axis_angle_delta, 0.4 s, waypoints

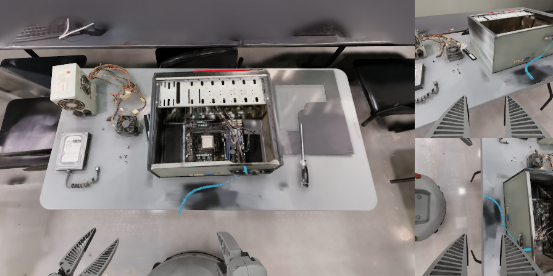R 488 -102 294, 29 17 -94, 96 0 30, 58. L 488 222 151, 75 -27 -61, -34 -94 0, 66. Base. Camera 567 -72 809, 33 1 -94, 3 -100 0

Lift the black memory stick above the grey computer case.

right position: 0.0 0.1 -0.1; rotation: 0.78 0.37 -0.50 0.3
left position: 0.0 0.0 0.0; rotation: 0.68 0.06 0.73 0.2; gripper: 6.6
base: 1.9 -0.3 0.1
